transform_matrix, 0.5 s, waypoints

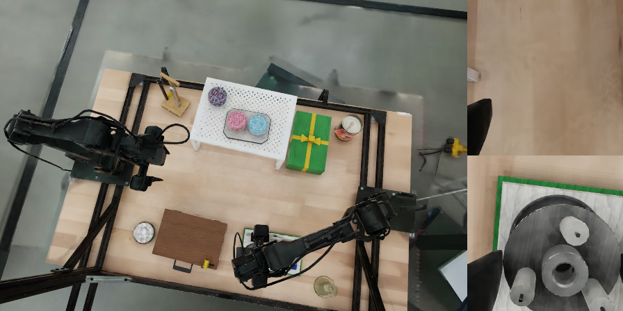R -217 -81 57, -2 17 -99, 99 10 0, 64. L -7 243 219, -1 -47 -88, -100 3 0, 79. Camera -198 -5 1147, 27 4 -96, 16 -99 0
right matrix: -0.102 0.995 -0.019 -0.217 0.981 0.103 0.165 -0.081 0.166 -0.002 -0.986 0.057; gripper: 0.064
left matrix: -0.025 -1.000 -0.012 -0.007 -0.883 0.028 -0.469 0.243 0.469 -0.001 -0.883 0.219; gripper: 0.079

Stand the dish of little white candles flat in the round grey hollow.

right matrix: -0.101 0.995 -0.019 -0.218 0.980 0.103 0.173 -0.079 0.174 -0.001 -0.985 0.041; gripper: 0.053
left matrix: -0.028 -1.000 -0.012 -0.007 -0.883 0.030 -0.468 0.243 0.468 -0.002 -0.884 0.219
